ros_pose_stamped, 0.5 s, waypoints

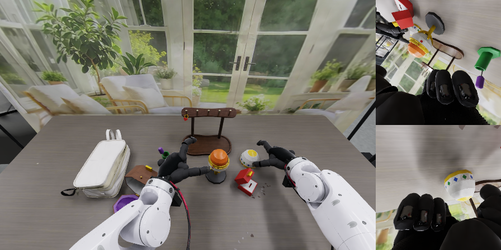R 573 -314 36, 25 58 -78, -92 40 1, 90, tips -60 -96 206, -48 -212 203, -10 -118 108, 4 -115 107, 15 -113 96. L 479 -33 149, 27 -89 -36, 96 28 2, 91, tips -64 103 195, -45 215 193, -8 128 111, 4 125 96, 20 119 86. Camera 167 -8 616, 73 1 -68, 2 -100 0
right_pose: {position: {x: 0.5735, y: -0.3141, z: 0.0365}, orientation: {x: -0.515, y: 0.790, z: 0.184, w: 0.277}}
right_gripper: {position: 0.0905}
right_thumb: {thumb_x: -0.0599, thumb_y: -0.0956, thumb_z: 0.2064}
right_index: {index_x: -0.0477, index_y: -0.2121, index_z: 0.2029}
right_middle: {middle_x: -0.0097, middle_y: -0.1177, middle_z: 0.1082}
right_ring: {ring_x: 0.0042, ring_y: -0.1155, ring_z: 0.1065}
right_little: {little_x: 0.0151, little_y: -0.1128, little_z: 0.0963}
left_pose: {position: {x: 0.4785, y: -0.0335, z: 0.1494}, orientation: {x: 0.498, y: 0.656, z: -0.332, w: 0.460}}
left_gripper: {position: 0.0914}
left_thumb: {thumb_x: -0.0638, thumb_y: 0.1032, thumb_z: 0.1952}
left_index: {index_x: -0.0447, index_y: 0.2154, index_z: 0.1930}
left_middle: {middle_x: -0.0080, middle_y: 0.1283, middle_z: 0.1109}
left_ring: {ring_x: 0.0044, ring_y: 0.1249, ring_z: 0.0964}
left_little: {little_x: 0.0203, little_y: 0.1187, little_z: 0.0862}

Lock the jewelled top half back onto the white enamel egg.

right_pose: {position: {x: 0.5829, y: -0.2907, z: 0.0077}, orientation: {x: -0.518, y: 0.788, z: 0.185, w: 0.278}}
right_gripper: {position: 0.0930}
right_thumb: {thumb_x: -0.0592, thumb_y: -0.0961, thumb_z: 0.2065}
right_index: {index_x: -0.0470, index_y: -0.2115, index_z: 0.2031}
left_pose: {position: {x: 0.4785, y: -0.0336, z: 0.1495}, orientation: {x: 0.498, y: 0.655, z: -0.332, w: 0.461}}
left_gripper: {position: 0.0926}
left_thumb: {thumb_x: -0.0631, thumb_y: 0.1033, thumb_z: 0.1954}
left_index: {index_x: -0.0443, index_y: 0.2150, index_z: 0.1931}
